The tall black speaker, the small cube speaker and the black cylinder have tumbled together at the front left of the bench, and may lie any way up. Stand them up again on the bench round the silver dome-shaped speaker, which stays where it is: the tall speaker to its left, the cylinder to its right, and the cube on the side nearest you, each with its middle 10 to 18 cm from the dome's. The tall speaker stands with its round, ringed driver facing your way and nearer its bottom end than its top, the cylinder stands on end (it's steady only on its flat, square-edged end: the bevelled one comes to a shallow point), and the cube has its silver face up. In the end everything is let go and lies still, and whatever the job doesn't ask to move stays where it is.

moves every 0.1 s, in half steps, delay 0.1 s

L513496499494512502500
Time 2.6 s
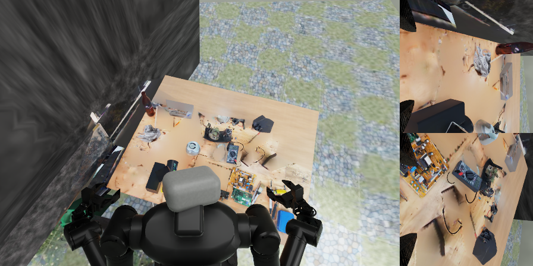C562 R605806334469559575592500538093e574747218 L383806330529557577594499465093e422751218

L524492500487522503500
L565486496487532506500e439462479
L604484489488540505500e445452468
L619494478490538504500
L613494481497530503500
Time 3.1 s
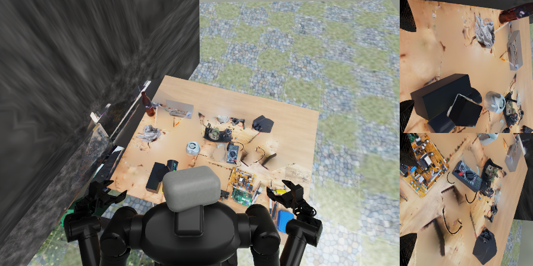C562 R605806334469559575592500538093e574747218 L399803328544565562583498444093e413745215

L592502481503524500500
L568508483506522500500e481472482
L535510488503512500500e477476488
L511508491
L502504496
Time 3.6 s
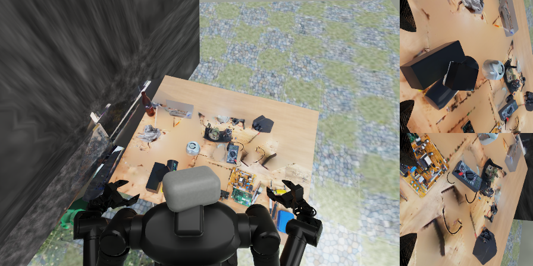C562 R605806334469559575592500538093e574747218 L416803325553564555572501430093e411740211

hold
hold
L516524510503512497500
L534546521507524496500
L561560545518526484500
L583562565530524474500
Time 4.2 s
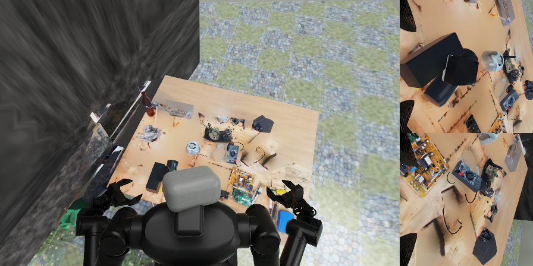C562 R605806334469559575592500538093e574747218 L421809328561559552563503423093e409744217

L580552558535516467500
L565536547536510466500
L541526528529504472500
L526516517523502477500
L511510509512500489500e501514541
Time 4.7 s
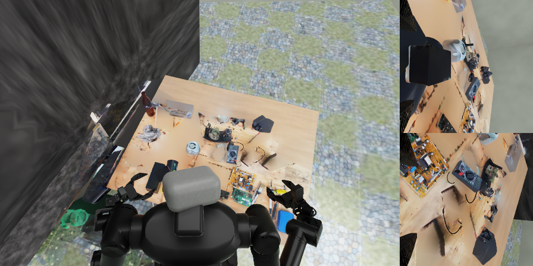C562 R605806334469559575592500538093e574747218 L437817339579524557555513418093e412758237

L504508507e493502514
hold
hold
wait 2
L520504517502500499500
L542510533504500499500
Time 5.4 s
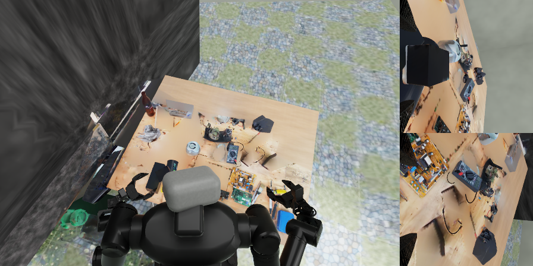C562 R605806334469559575592500538093e574747218 L438819341579520558556514418093e413760242

L551510538
L547508533
L543508531e501506523
L546510531e500504524
L534510521500502500488
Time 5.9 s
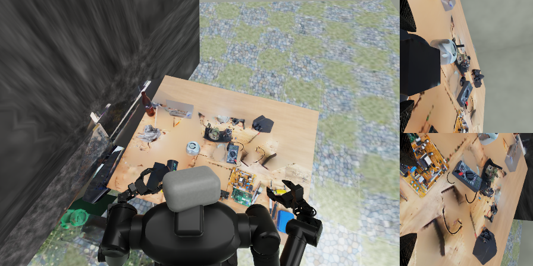C562 R605806334469559575592500538093e574747218 L449821349579518559557515419093e416762248

L523506514499502498488
L511502506499500498464
L504500502500500500470
L502500499500500500479
L502502499500500500488
